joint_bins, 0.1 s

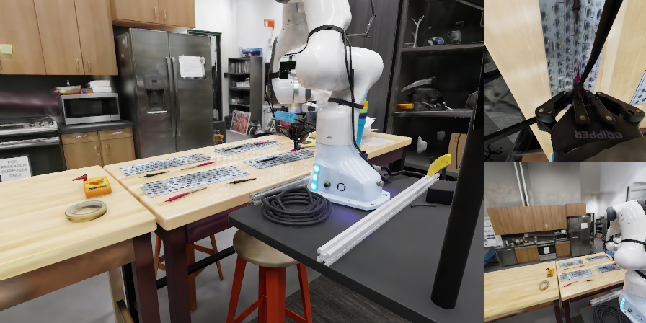R joints -16 23 -21 -139 19 164 47, 374 -329 37, 1 -8 -100, 98 -18 2, 10. Camera -413 720 358, 71 -64 -29, -67 -74 -1

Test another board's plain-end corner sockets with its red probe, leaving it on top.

128 129 128 128 128 129 128 0
